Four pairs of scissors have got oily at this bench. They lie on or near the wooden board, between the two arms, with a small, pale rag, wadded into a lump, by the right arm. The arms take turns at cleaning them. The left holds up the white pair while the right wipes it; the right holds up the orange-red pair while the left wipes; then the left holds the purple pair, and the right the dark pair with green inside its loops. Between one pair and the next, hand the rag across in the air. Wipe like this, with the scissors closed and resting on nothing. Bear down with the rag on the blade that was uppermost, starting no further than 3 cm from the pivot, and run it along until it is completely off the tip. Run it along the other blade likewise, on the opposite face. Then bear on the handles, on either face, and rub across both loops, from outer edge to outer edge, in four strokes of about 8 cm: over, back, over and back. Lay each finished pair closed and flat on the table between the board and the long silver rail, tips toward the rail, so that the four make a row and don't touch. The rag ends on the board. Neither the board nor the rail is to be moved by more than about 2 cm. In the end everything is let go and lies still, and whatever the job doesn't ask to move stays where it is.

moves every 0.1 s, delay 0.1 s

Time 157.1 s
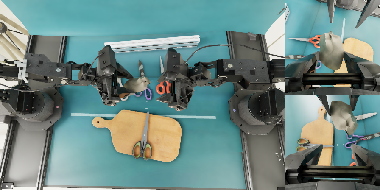C573 R510647298432574500514513598063 L490648304583555505516485403053

R500526478486512487496 L482493510488489489490
R496523479487512487500 L486492514488488488490
R494523480488513487495 L490491517487487488490
R494522480489513487500 L494490517486488488490
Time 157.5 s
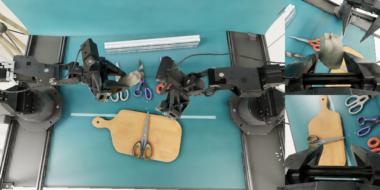C573 R510654290443582495533529590059 L485643307590543510526468409053

R493522480490513488500 L498490517486489488490
R493523481490514488500 L500491517486490488490
R492523481491515487500 L503490518486491487490
R492523482492515487500 L505491517487493488490
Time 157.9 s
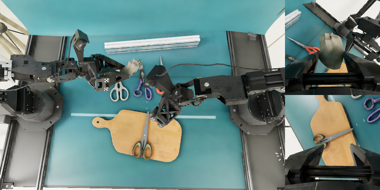C573 R508660283453588492553535577058 L485637313594530517532445423053

R493523481493515487495 L507492517488494489490
R493523483494516487495 L509493516488495489490
R493523483494517488500 L512490515486496488490
R493523483495517488500 L513487515486497487490
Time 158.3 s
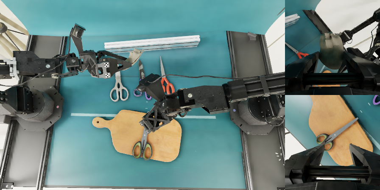C573 R505667277465593491573534560053 L488633319596519521528427438053

R494523483496517488500 L514486515486499487490
R493523484497517488500 L514487515485501488490
R493524486498518488495 L514487514485503489490
R494525486499518488495 L514488513485504490490
